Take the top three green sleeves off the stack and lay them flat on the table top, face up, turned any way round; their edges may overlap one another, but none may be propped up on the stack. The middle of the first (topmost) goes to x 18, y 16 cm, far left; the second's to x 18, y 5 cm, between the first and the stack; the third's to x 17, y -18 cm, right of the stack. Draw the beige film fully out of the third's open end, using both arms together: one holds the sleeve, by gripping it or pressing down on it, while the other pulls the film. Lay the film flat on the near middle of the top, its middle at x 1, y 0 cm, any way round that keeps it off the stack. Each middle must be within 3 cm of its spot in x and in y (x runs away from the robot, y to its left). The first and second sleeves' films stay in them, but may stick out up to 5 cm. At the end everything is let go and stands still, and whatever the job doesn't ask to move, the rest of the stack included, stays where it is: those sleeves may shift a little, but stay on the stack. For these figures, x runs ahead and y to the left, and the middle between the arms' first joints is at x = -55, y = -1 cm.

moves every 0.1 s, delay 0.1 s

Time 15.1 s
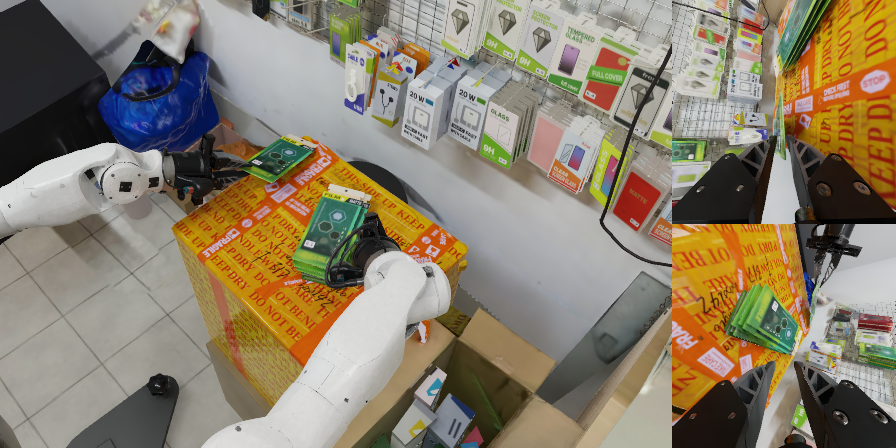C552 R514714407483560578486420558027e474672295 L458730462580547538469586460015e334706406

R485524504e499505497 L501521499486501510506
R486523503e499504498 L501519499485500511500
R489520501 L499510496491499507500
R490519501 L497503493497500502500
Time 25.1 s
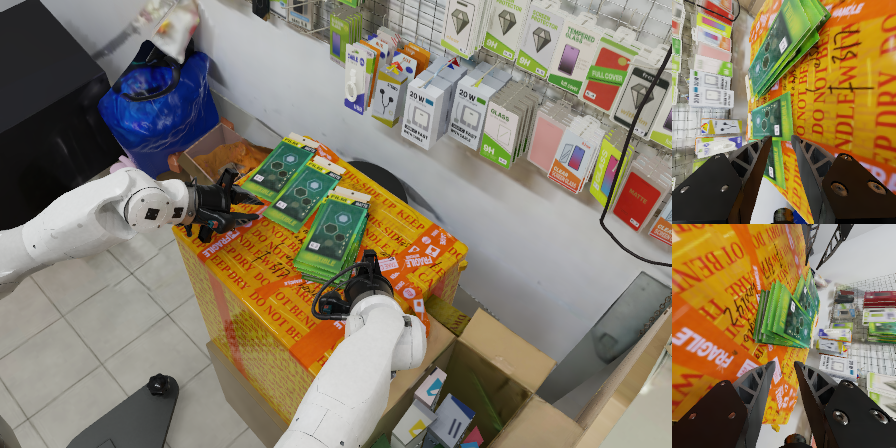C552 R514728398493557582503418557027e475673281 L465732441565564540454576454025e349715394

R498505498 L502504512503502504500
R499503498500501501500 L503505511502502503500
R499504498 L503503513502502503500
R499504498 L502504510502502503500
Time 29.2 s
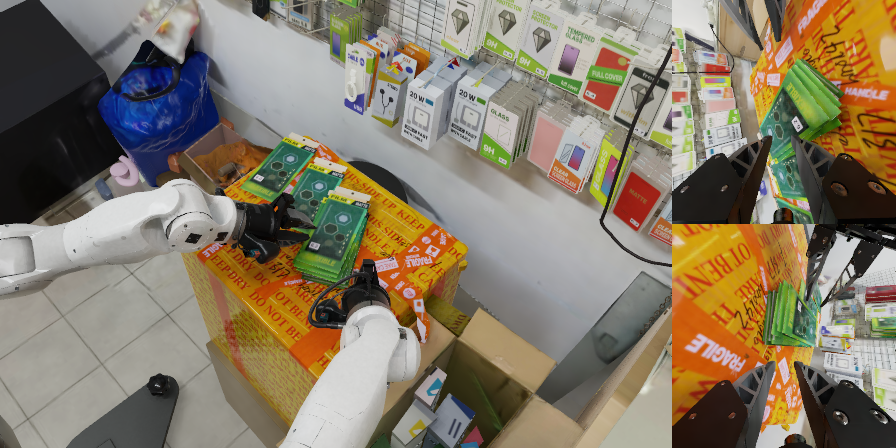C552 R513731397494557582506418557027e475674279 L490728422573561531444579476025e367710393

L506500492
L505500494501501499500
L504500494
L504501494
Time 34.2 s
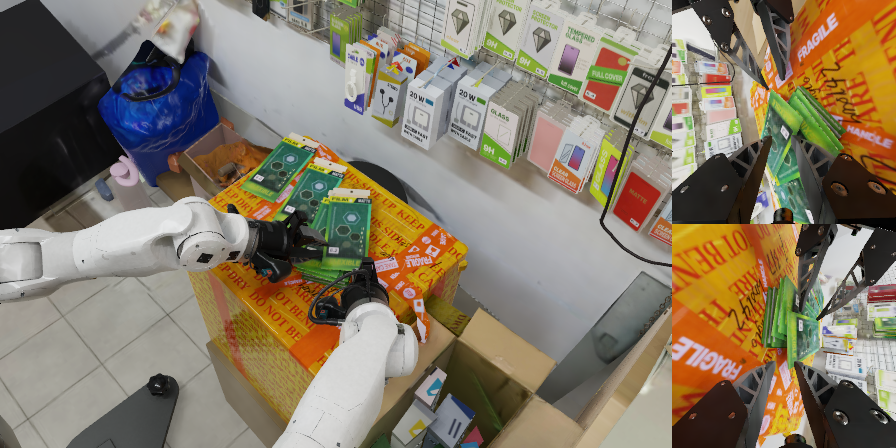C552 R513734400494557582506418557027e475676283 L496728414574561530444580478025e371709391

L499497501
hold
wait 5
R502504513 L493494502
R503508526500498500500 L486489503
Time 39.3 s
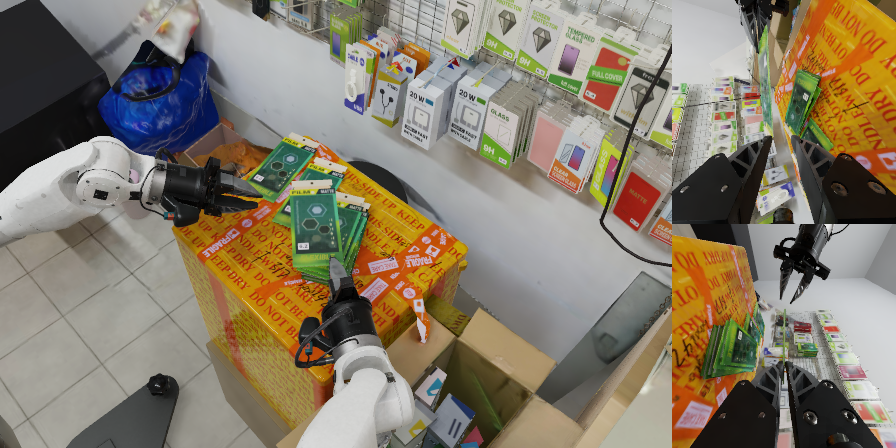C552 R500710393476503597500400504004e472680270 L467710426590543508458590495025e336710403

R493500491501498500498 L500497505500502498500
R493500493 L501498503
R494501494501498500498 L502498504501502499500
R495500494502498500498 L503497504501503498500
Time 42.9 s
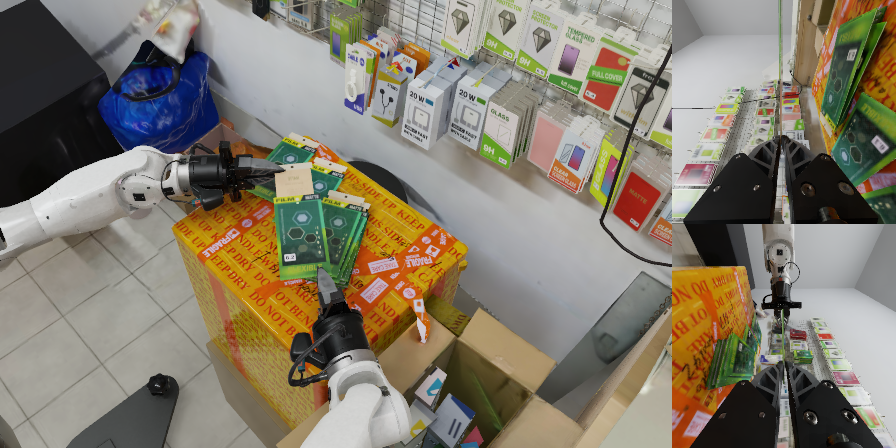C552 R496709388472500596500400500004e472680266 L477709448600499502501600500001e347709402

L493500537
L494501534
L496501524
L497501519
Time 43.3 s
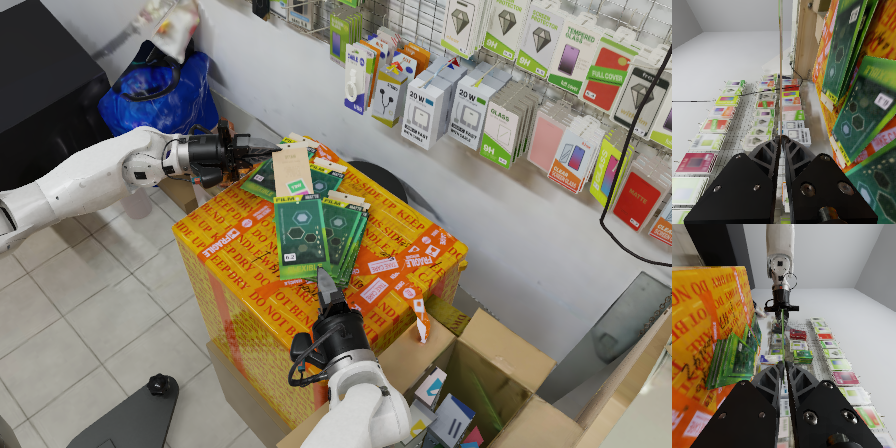C552 R496709388472500596501400500004e472680266 L476709459600499503501600500001e350705406

L498500516
L498500515
L498500511
L499500509
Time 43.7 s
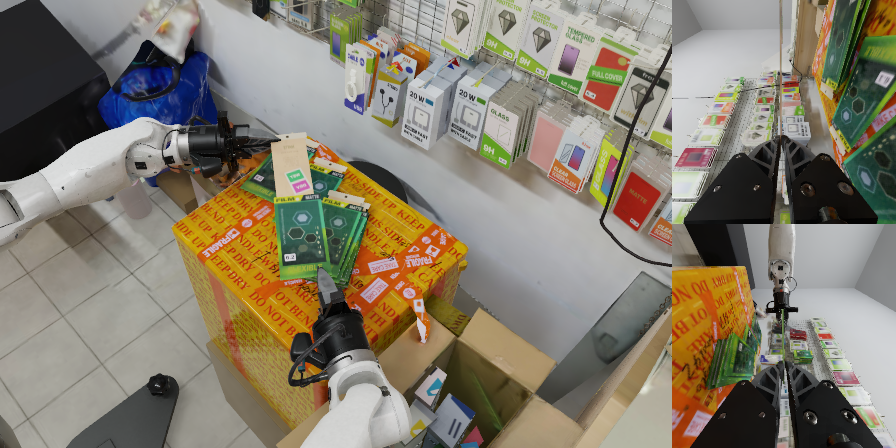C552 R496710388472500596500400500004e472680266 L474709466600499503501600500001e353701409

L499500508
L500500507
L499500507
L499500506
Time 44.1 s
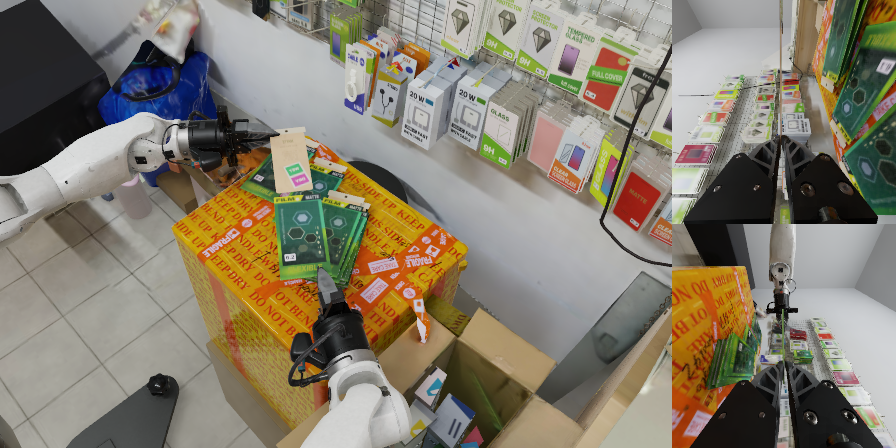C552 R496710388472500596500400500004e472680266 L474709469600499503501600500001e355699410

L500500503
Le500495504
Le499496503
L499501502
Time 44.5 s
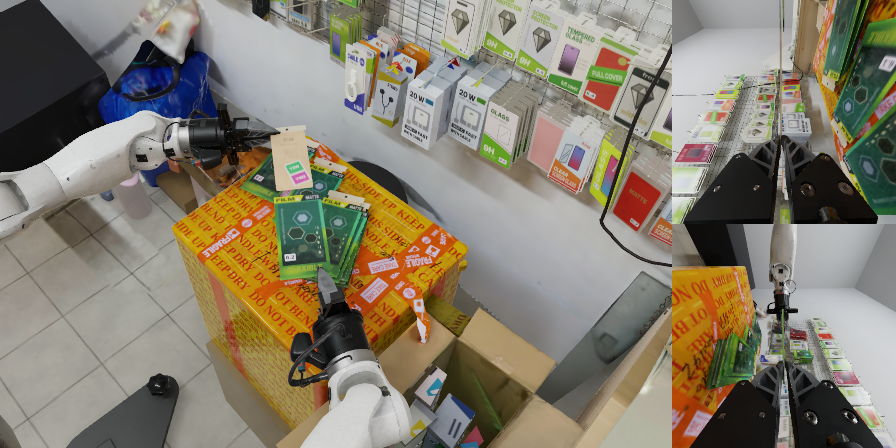C552 R496710388472500596500400500004e472680266 L474709469600499503501600500001e356698410

L499500502
hold
hold
hold
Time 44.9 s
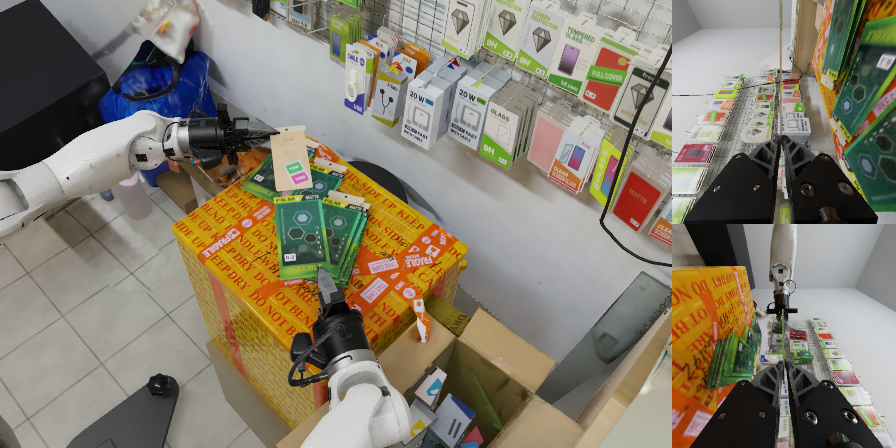C552 R496710388472500596500400500004e472680266 L474709470600499503501600500001e354698411

R513499500500504500498 L493505504499498503500
R525497501500508500497 L487510507498495507500
R532497502500511499497 L484513502497494508500
R533497502500511499497 L487511494497495508500
R535502503496511501498 L489511484498495508500
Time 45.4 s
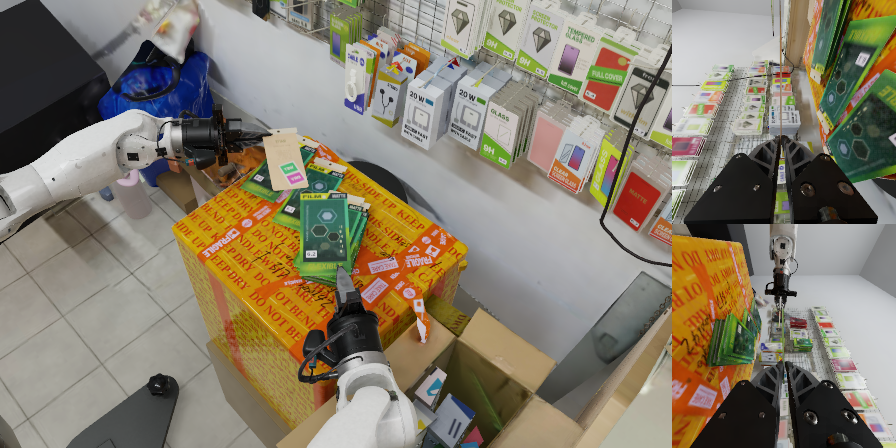C552 R508709388486501599500400501004e472679267 L468715471599512511489599495001e347702410

R536506505492511501498 L490508478498495507500
R527503505493508501497 L493506478498497505500
R525506504494507501498 L492504475498497505500
R528511505493508501497 L490507470498496506500
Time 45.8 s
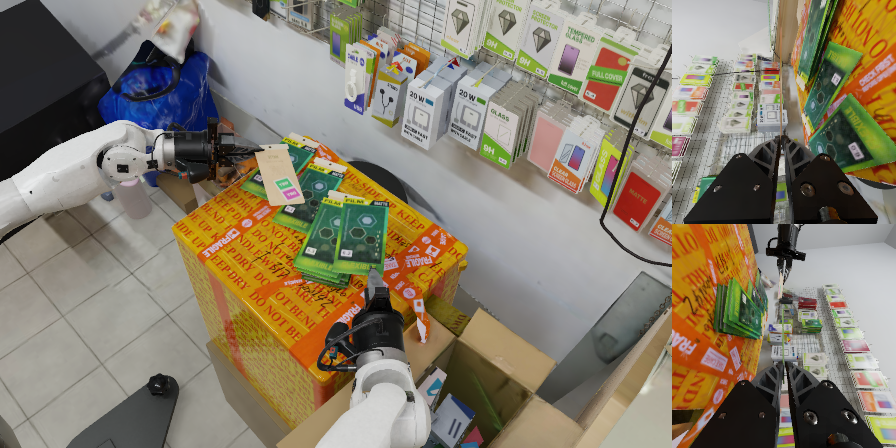C552 R520713390498511599503401511004e473679269 L464718464596521518480598491001e338706406

R530514505492508501497 L491507462498497506500
R517507504495505500497 L495503476499499503500
R512508503495505500497 L495502477499498503500
R511512503493507501498 L491506473499496505500
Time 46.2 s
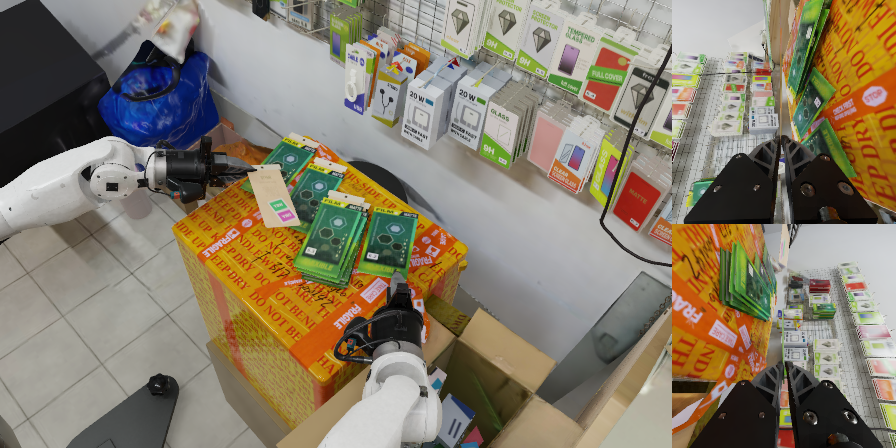C552 R529717390508521598506402520004e473678272 L461720454593529522473596488001e330709403

R512515503492508502497 L491507461498497505500
R506509504496504501498 L494505473499498504500
R500510503496501501498 L495506473499498504500
R499514501493500502497 L493509470498496506500
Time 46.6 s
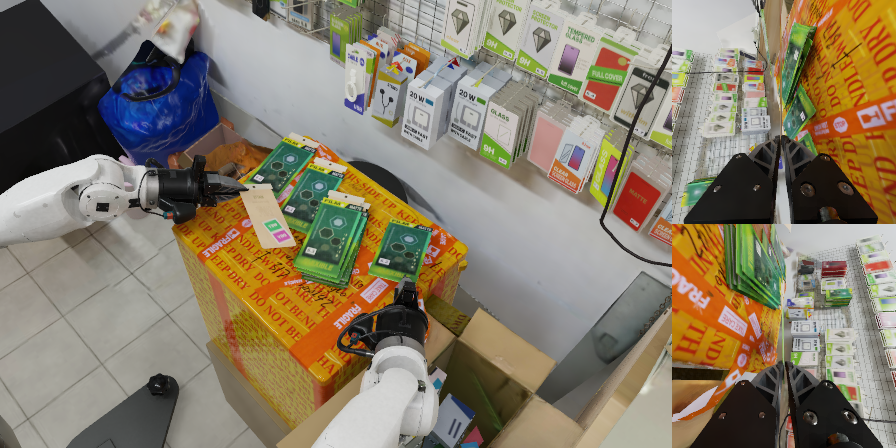C552 R533723391515529594509405528004e474678274 L458722442590535526468594485001e326711399

R499515502492500503497 L493511463497497507500
R500512503491500503514 L496511469497496507500
R499511504490500503511 L497514473497494509500
R499515503487499504514 L502520484496497510500e511500503
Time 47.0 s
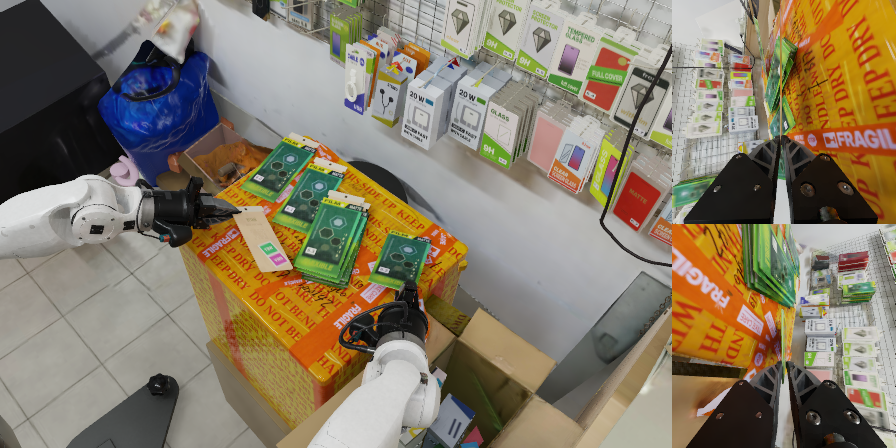C552 R533729391513543589514410541014e474677277 L455728431582547531458588478001e325713398

R499519502485499505507 L507521495495500509500e516497508
R500518501484500505506 L505514504496499507514
R500517501483500505500 L503506501498500504510
R499507498490500502500 L493507496497500505516
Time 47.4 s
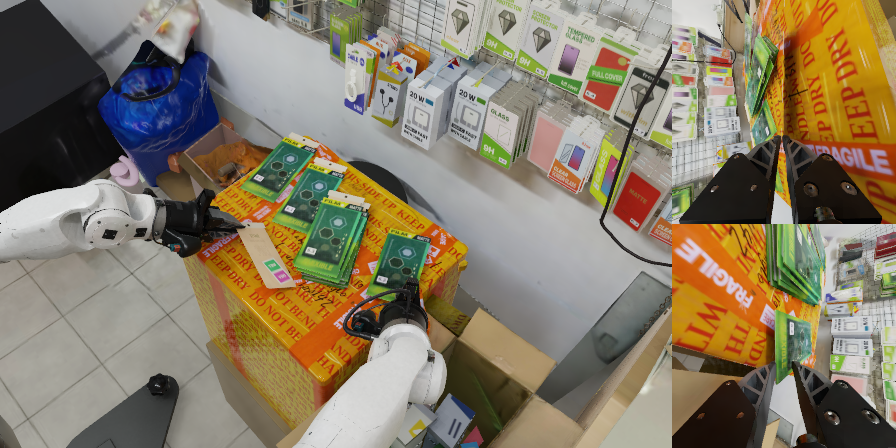C552 R532738390509564576521424561021e475676282 L457734430577556529450582474010e329712399

R498500494 L482515491495500509509
R496499486500500500505 L481510490496500507511
R494499484500500500505 L485504491498500503506
R494489484502500500500 L487491492500500499505
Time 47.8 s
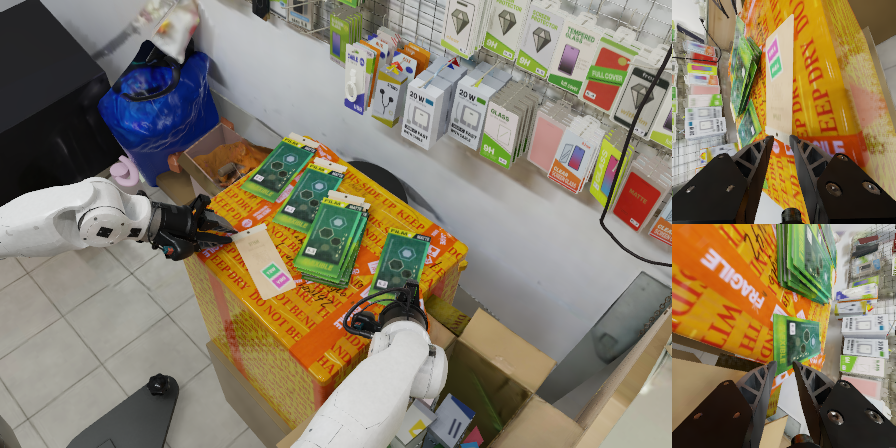C552 R531737386509565575520425563025e475674279 L450737427572564526443576470023e326711400

R493480485504499499500 L487481493501500497500
R496465489503500499520 L490465495501500497521
R497455493501500500520e500490481 L492456496501500499520
R499465500502499500512e500495491 L497468499501500499511
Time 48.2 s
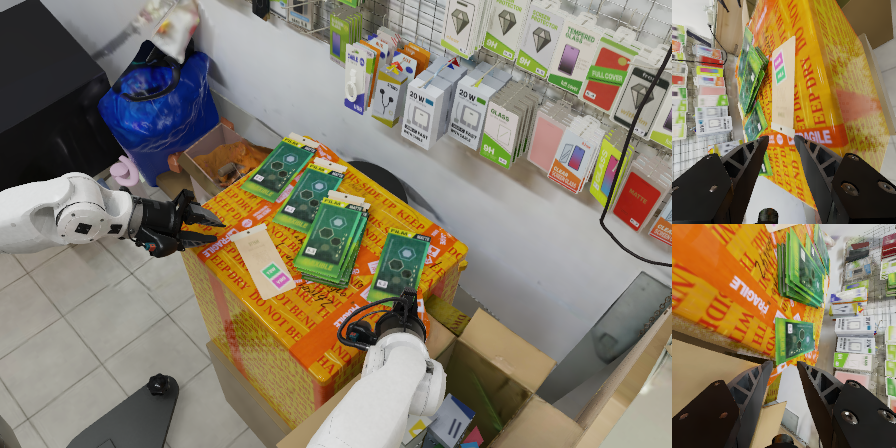C552 R529726380509564576520424561044e475671271 L446725424573563526444577471043e323709401

R500486502 L500488499
hold
hold
hold
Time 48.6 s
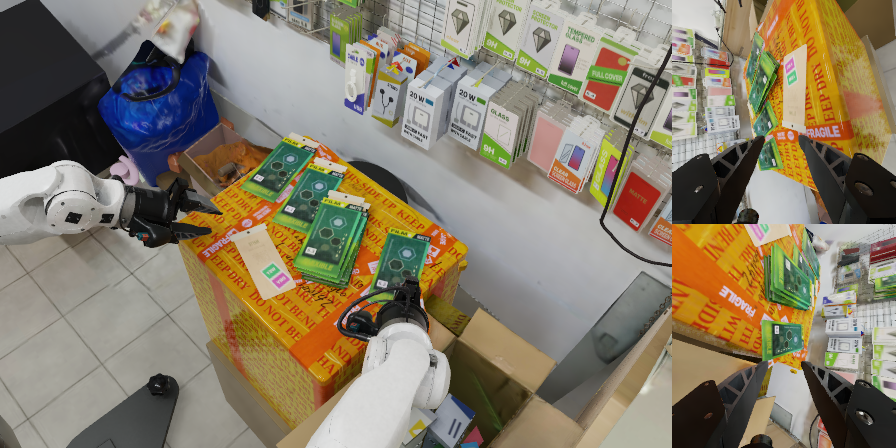C552 R530722381509563578520423560045e475670269 L446723424574562526445578471044e323708402

hold
hold
hold
hold
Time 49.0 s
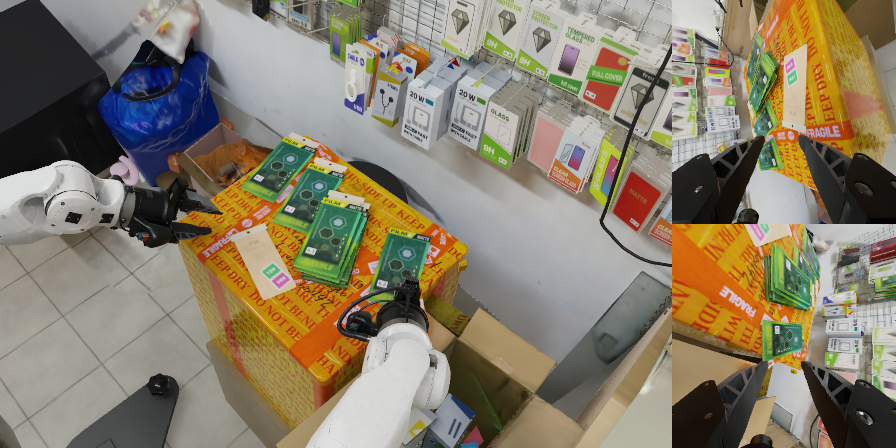C552 R530722381509563578520423560045e475670269 L446722424574562526445578471044e323708402

hold
hold
hold
hold
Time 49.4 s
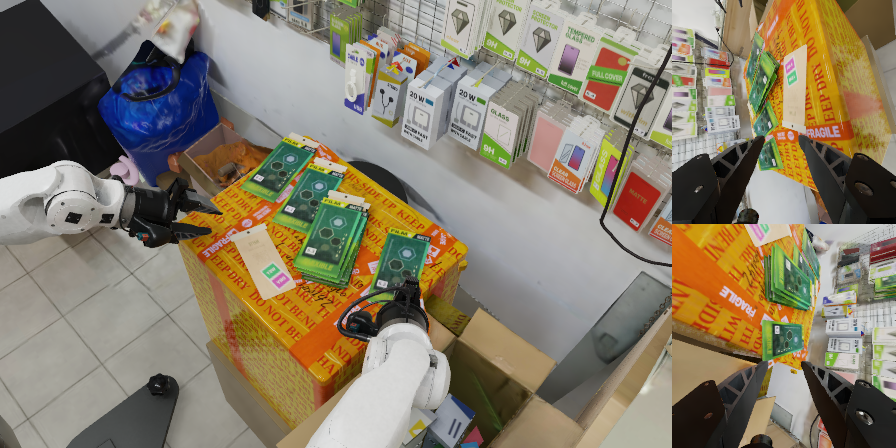C552 R530722381509563578520423560045e475670269 L446722424574562526445578471044e323708402

hold
hold
hold
hold
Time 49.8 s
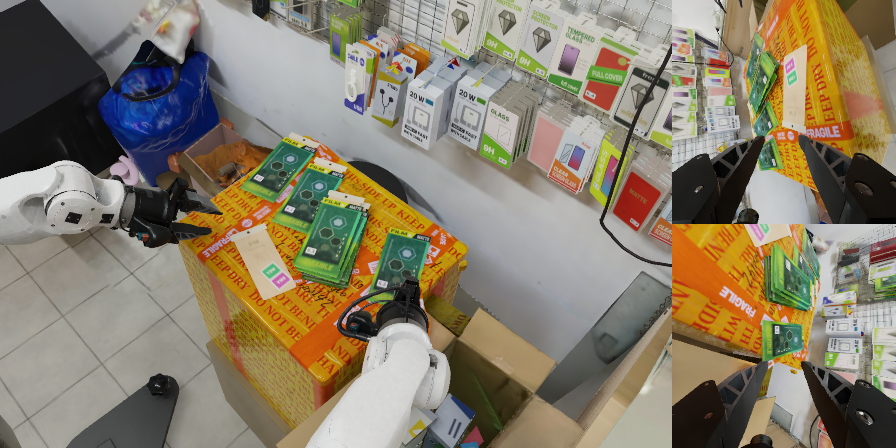C552 R530722381509563578520423560045e475671269 L446722424574562526445578471044e323708402

done
